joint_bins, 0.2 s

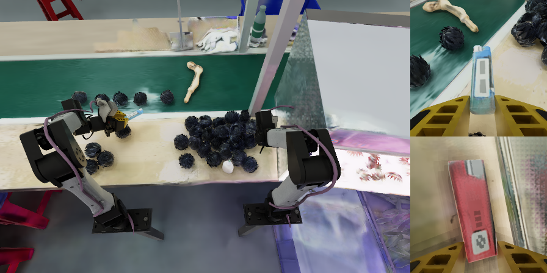R joints 3 93 36 -7 24 13, 319 -328 18, 42 -38 -82, -32 -91 26, 25. L joints 24 105 64 -32 65 71, 382 288 127, 48 -77 -42, -85 -53 2, 20. Camera -129 -18 865, 49 -2 -87, -5 -100 0

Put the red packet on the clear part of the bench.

128 128 128 129 128 128 43 128 128 128 128 128 128 23
